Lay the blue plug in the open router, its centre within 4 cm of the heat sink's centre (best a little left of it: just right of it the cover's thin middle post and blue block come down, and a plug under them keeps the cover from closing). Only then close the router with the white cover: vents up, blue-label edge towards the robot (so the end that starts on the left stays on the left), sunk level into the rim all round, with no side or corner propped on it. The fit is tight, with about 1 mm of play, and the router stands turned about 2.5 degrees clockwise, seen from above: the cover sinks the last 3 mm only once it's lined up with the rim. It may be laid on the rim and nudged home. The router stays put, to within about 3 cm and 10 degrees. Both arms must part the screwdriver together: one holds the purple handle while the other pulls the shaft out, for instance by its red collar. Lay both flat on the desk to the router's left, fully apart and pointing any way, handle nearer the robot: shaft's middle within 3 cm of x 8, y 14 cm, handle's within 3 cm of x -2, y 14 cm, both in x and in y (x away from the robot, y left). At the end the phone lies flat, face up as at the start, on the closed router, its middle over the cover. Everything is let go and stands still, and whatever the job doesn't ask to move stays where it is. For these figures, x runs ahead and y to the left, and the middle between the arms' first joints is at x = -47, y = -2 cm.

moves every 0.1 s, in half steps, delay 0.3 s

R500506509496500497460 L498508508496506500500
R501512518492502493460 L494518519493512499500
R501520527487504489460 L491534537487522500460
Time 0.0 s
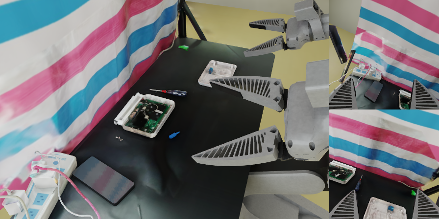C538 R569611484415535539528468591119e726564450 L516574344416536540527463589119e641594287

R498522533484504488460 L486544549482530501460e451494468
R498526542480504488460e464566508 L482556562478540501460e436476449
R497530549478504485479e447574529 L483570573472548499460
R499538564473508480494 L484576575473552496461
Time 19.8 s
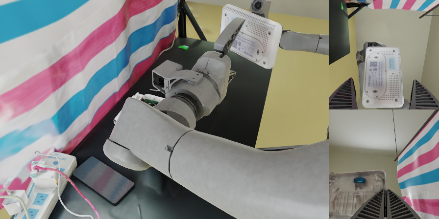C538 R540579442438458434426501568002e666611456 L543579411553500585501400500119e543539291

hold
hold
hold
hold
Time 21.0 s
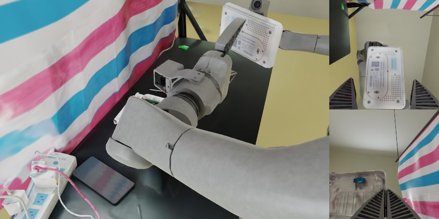C538 R540578442439457433426500567002e665612457 L544580413553501585501400501119e543538292

L522496531
L515496524
L510498518
L508498511
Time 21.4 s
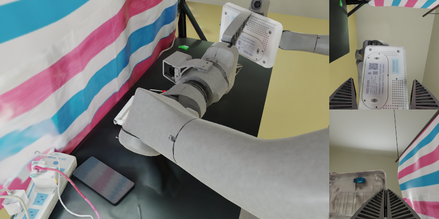C538 R540578442439457433426500567002e665612457 L549579420554502584501400502119e542538293

L506498506502502499494e495492507
L502498504502502499494e495492507
L497494504501500502488
L498498501501500502488
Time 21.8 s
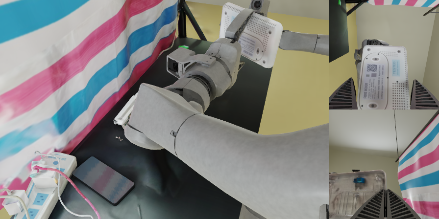C538 R540578442439457433426500567002e665612457 L551579423554502584500400502117e541538294

L498498501500500500488
L500500500500500500488
L500500500500500500494
L500500500500500500494
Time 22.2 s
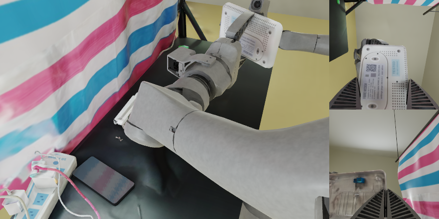C538 R540578442439457433426500567002e665612457 L551579423554502584501400501101e541537295

L500500500500500500494
L500500500500500500504
hold
hold
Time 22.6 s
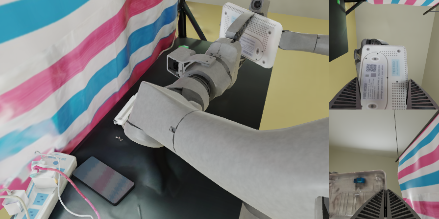C538 R540578442439457433426500567002e665612457 L551579423554502584501400501101e541537295

R499500498500500500521
R499500498500500500521
R500500500500500500516
hold
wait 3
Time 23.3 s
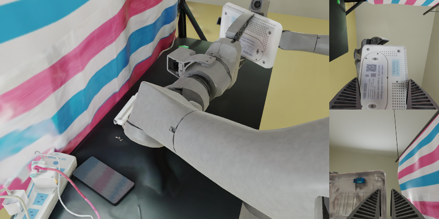C538 R540578442439457433426500567022e665612457 L551579423554502584501400501101e541537295

R506506506
R512510514
R526522531501500497508e525486530 L492508502498502505500
R536532542501502497508e534480538 L485514506499504510500
R536552544506506490505 L475526509498510522500
R530562547509508484500 L468536513497516529500
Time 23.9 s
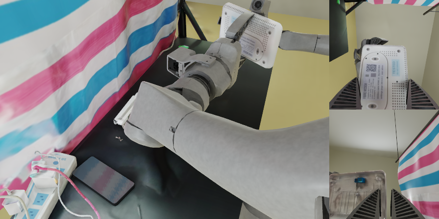C538 R542579445439457433426500567024e666611457 L551579423554502584502400502101e540537296

R515570544512516473500 L454546520497520536500
R499578535517522464500e593446536 L447554524498522542500
R483588518519526455500e599434535 L443556529498524547500
R475590513522528452500 L440556532497526549500e471466598
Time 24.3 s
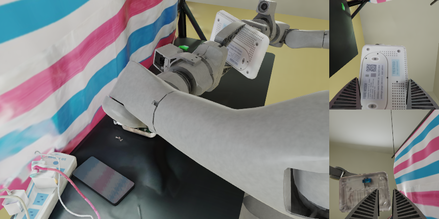C538 R547587455432464436430502572029e675606463 L544587424559514579519402503101e536537303

R473592508518530449500 L439556533497526549500e479464600
R470594507518530449500 L432552535499526553500
R472592506515530448500 L434558534498526551500
R471586509515530448500 L436560533498526551500
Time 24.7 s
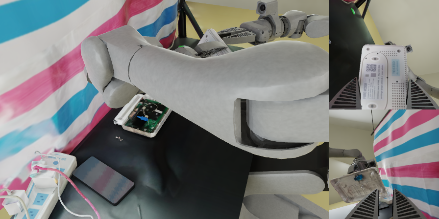C538 R541602462413494450450510586029e691596469 L531601428563537568551414500101e530533321

R475578509513528449500 L436562533498526551500
R476568511513526449500 L438562532498526551500
R478554514514522451500 L439564531497524549500
R477542517516520455500 L437564530497524549500
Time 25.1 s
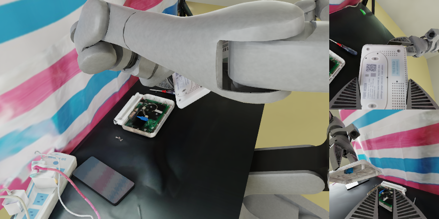C538 R534619467409531474477514596029e695588475 L517615433556561556578438490101e528529337

R477526524516516462500 L441564530496524548500e509496550
R475512529516514466500 L444564531497522545500
R474508537515514469500 L447558533500520541500
R473500535512512473500 L455558531499518535500
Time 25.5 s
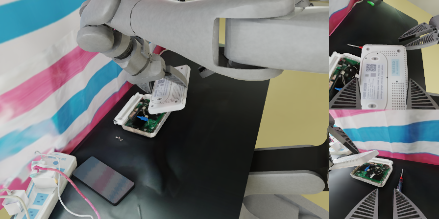C538 R532634468423563491499513599029e676591485 L504629438539580545592468476101e530529348

R473494530512510480500e408458545 L468554524497514529500
R476494527509508484500e439404576 L476548522497512524500
R479484537509510491500 L486536517498510517500
R473468551509510500500 L492526514500506512500
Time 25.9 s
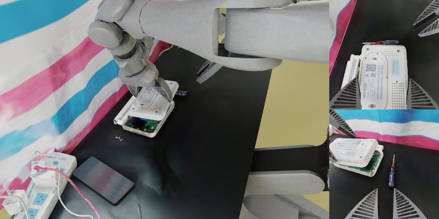C538 R531641470441581502510505599029e652591492 L493640444521589540593494464101e531530355

R481474528505504502500 L494514506
R492490514e496484509 L501506502
R495494507
R497496504
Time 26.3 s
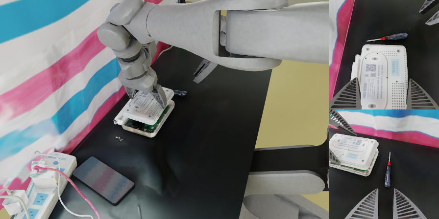C538 R529641473448585507514501599029e644578502 L489646447513591538591504459101e532532358

hold
hold
hold
hold
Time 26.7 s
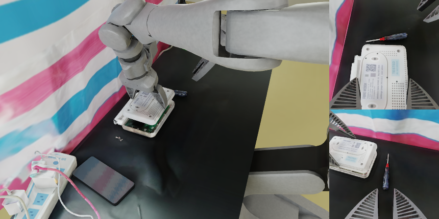C538 R528640474448585508514500599029e643576502 L490647447513592538591504459101e532532358

hold
L497514495
L495524491501500497500
L495526491
L500526496
L502518499
L503512501
L503506501
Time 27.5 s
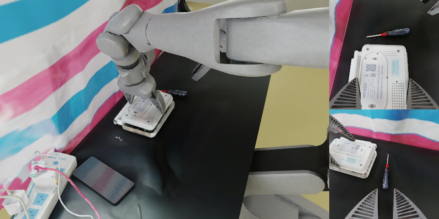C538 R528640474448585508514500599029e643576503 L488651445513591538591504459101e532535359

L504502500
hold
hold
hold
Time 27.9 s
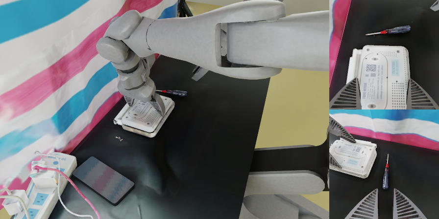C538 R528640474448585508514500599029e643576503 L488653445513591539591504459101e533537359

hold
L499500498502500499500
L501500497505500497500
L504500498507500496500
L504498498507500496500
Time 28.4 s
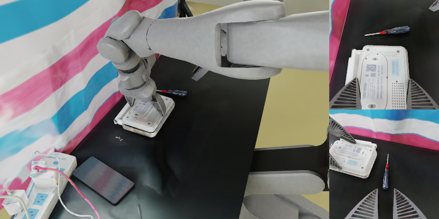C538 R528640474448585508514500599029e643576503 L489653445514591539591504459100e533537359

L503498496
L503500496
L502500495
L501498493
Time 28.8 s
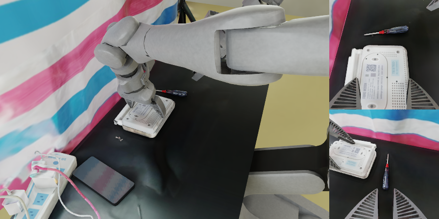C538 R528640474448585508514500599029e643576503 L489654444515590541591503459100e532538357

L501498493500500500514
L501500493500500500507
L500500491
L501500490
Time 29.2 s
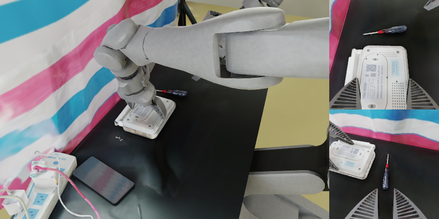C538 R528640474448585508514500599029e643576503 L489654443516589542591503458102e531537354

L502498492
L503498494
L503498496500498500513
L499498498500498500513
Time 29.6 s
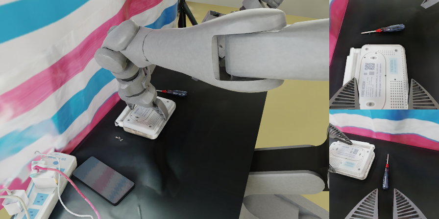C538 R528640474448585508514500599029e643576503 L490654441516589542591504458107e530537352

L498498501500498500507
hold
hold
hold
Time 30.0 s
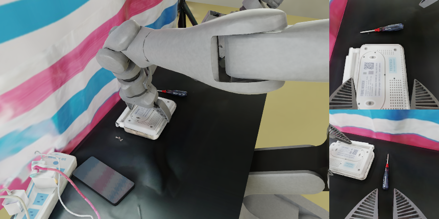C538 R528640474448585508514500599029e643576503 L491654441516590542591503458119e530536350

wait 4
L500502500498500501495
L499502503495500503495
L499502507491500505495
L499502510488498507500
L498502508489498506500
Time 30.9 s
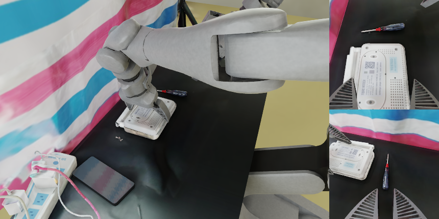C538 R528640474448585508514500599029e643576503 L490654440515590541591503459115e530536351

L498500508493500504500
L496500502
hold
L499502498498500501495
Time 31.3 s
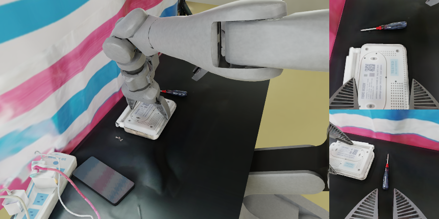C538 R528640474448585508514500599029e643576503 L490654442512593535592503460112e531535355

L499502498498500501495
L499502498498500501495
L499500498500500500495
L500500500500500500495
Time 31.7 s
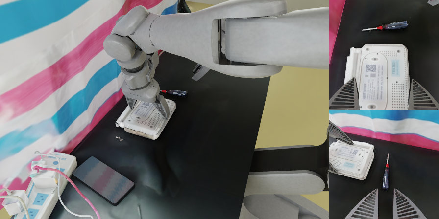C538 R528640474448585508514500599029e643576503 L490654442511593534592503460108e532534357

L500500500500500500495
L500500500500500500495
L500500500500500500495
L500500500500500500507
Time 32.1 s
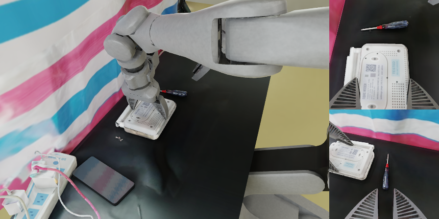C538 R528640474448585508514500599029e643576503 L490654442511593534592504460102e532534357

hold
hold
hold
L500494500500500500504
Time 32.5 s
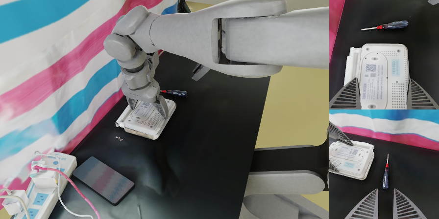C538 R528640474448585508514500599029e643576503 L490654442511593534592504460102e532534357

L500488500
L500476504502500499500
L501468506506500499500
L503470510508498498500
L500476509508498498500
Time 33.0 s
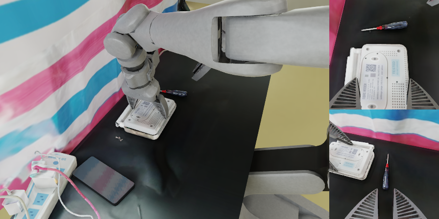C538 R528640474448585508514500599029e643576503 L490653442511593534592504460102e532534356

L498486505
L498492505
L499494507
L502494508
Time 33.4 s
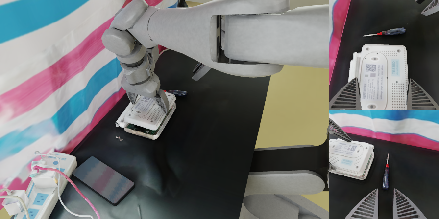C538 R528640474448585508514500599029e643576503 L491649443512592537592504460102e531532353

L502494508
L502494508
L500496504
hold
hold
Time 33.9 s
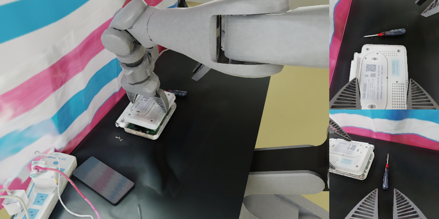C538 R528640474448585508514500599029e643576503 L491648443512592538592504460102e531531353

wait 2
L499512498
L496524497
L498530496
L500528496
L500522496
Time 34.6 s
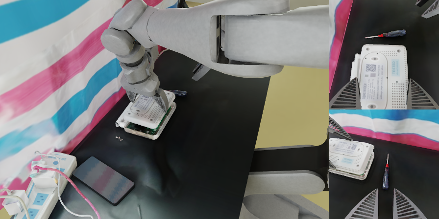C538 R528640474448585508514500599029e643576503 L490648444512591539592505461102e531532353

L500518496
L500514496
L500510496
L500508496
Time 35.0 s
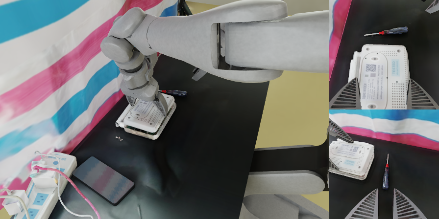C538 R528640474448585508514500599029e643576503 L490652444512591539592504461102e531534354

L502508495
L502508495
L501504497
L500504496
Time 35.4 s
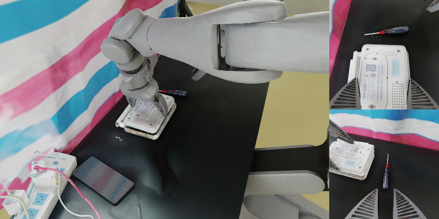C538 R528640474448585508514500599029e643576503 L490653444512591539592504461102e531535354

L501504497
hold
hold
hold
hold
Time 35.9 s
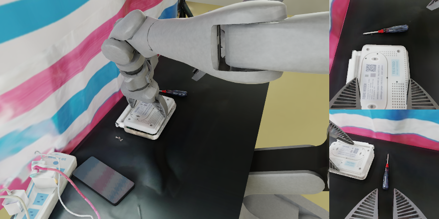C538 R528640474448585508514500599029e643576503 L490653444512591539592504460102e531535354

L499500498499498498500
L501500497501498497500
L502500495
L503500494504500498500
L504498495
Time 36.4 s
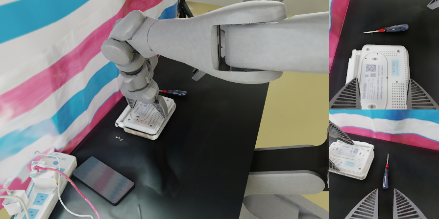C538 R528640474448585508514500599029e643576503 L490654443512592538592504461102e531535354

L502498495
L502498495
L502496495
L502496495502500499514
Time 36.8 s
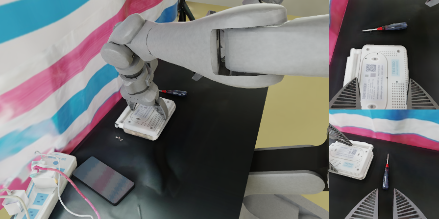C538 R528640474448585508514500599029e643576503 L490654441513591539592504461102e530535352

L501496493502500499506
L502496492
L503496494
L506496494
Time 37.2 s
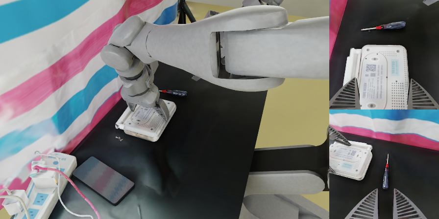C538 R528640474448585508514500599029e643576503 L491654440513591539592504461108e530535350

L506498494
L504498495500498500513
L501498497499498498513
L499498498499498498507
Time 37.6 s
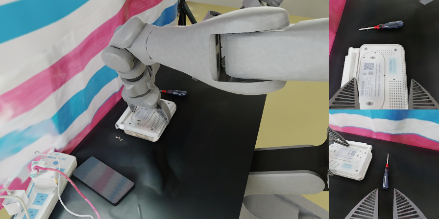C538 R528640474448585508514500599029e643576503 L492654439513591540592504460107e529535348

hold
hold
hold
hold
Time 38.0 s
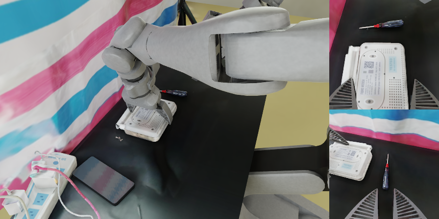C538 R528640474448585508514500599029e643576503 L492654438513591540592504461119e529534347

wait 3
R491512500499504503500 L501490497
R482522501500508504500 L500480496
R480532497500510504500 L493466483500494500500
R477526499501510506500 L487458473500488500500
R471520505502510508500 L472460454497476499494
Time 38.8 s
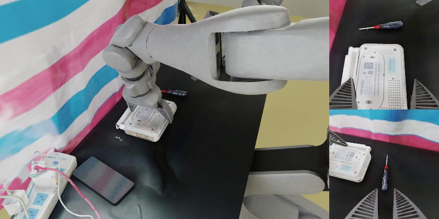C538 R527641474447584509516500599029e643577502 L492653438513591540592504461119e529533346

R472520504501510506500 L461464441495464498494
R482512501499506503500 L452478424492450498488
R485492506 L446488413490442499491
R491494505 L444498405489440497500
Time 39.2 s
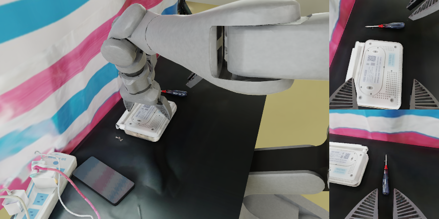C538 R524648474445583513522500598029e643579501 L490646431510591539596501473114e529528339

R496498502 L444500405488438495500
R496496502e500486509 L446506402488438495500e502522462
R496496500e499482510 L448508401488438495500e502528467
R492490502 L454516395487438493500
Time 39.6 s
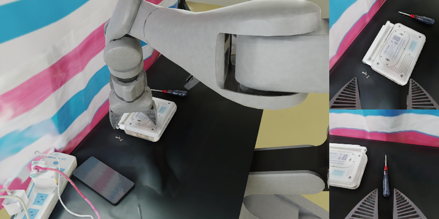C538 R522649474445582514524500597029e641579501 L479643415496594535599499513103e529526329

L454514398487438493500
L457512409488444495500
R503502496 L464514422489452497500
R502502499e499482510 L476510447494468497500e498490513
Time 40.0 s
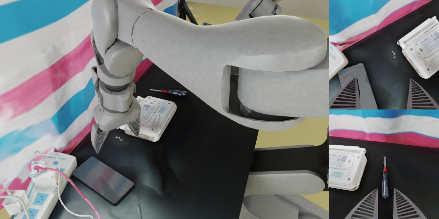C538 R521648475445582514524500597029e641577502 L468643397486596524583498555103e529530323

Re499482510 L483508464496478497500e499478514
R494490506 L474486489500488504500
L483488498
R505506497 L493498499
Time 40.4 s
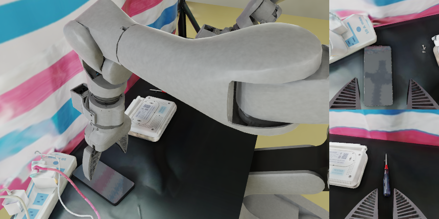C538 R522649474445582514524500597029e641576502 L464646383485598513563499577103e529532324

R504506498 L493500499
L494500501
L493498499
L495498498
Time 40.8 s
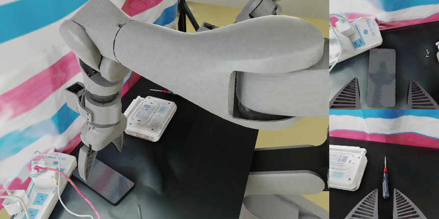C538 R522648474444582514524500597029e641575503 L462645382484598513561500579103e529530324

L496500497
hold
hold
hold
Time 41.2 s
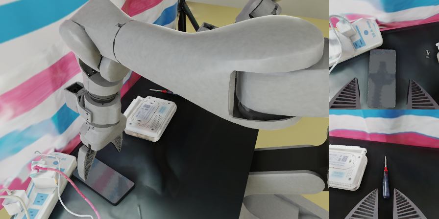C538 R521648474444582514524500597029e641575503 L461645382483598513561500579103e529530324

hold
R494506501 L498510501
R488512502 L496518502
R478520505 L497536506
R473526508 L496548509e496506534
R473530508 L497554511e496508539
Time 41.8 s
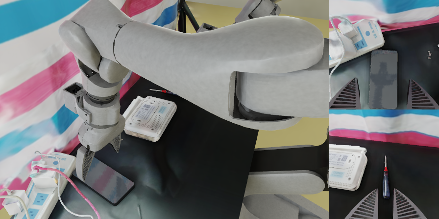C538 R521649474445582513524500597029e640575502 L460645382482598512561501580103e529530325

R476532506 L487540518
R484528504 L493534513
R490522503e493498499 L502530508
R496516502e495494503 L503520505
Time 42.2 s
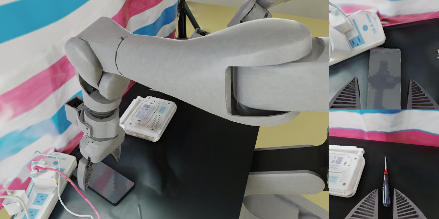C538 R516655475445582514525501597029e637578501 L458655382483598512561501580103e528532330

R487498509 L502514504
R492498507504500503495 L504508503499500498495e500498513
R496500505503500501495 L504504503499500498495e500496512
R497500504501500502490 L501496511502502499490
